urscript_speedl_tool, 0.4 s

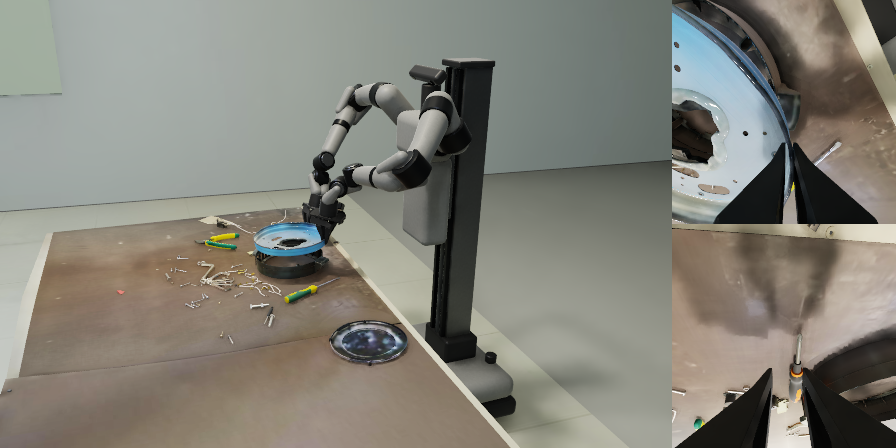R -94 773 2046, -25 95 -19, 39 -8 -92, 24. L -35 717 1816, -11 99 4, 94 12 -32, 6. Camera 825, 0 34 94, 100 0 0

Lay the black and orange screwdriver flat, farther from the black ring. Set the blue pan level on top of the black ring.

speedl(in_tool([0.002, -0.001, 0.010, 0.00, 0.00, -0.01]), a=5) # right
rq_move(182) # right
speedl(in_tool([0.012, -0.002, 0.013, -0.02, 0.02, 0.00]), a=5) # left
rq_move(255) # left
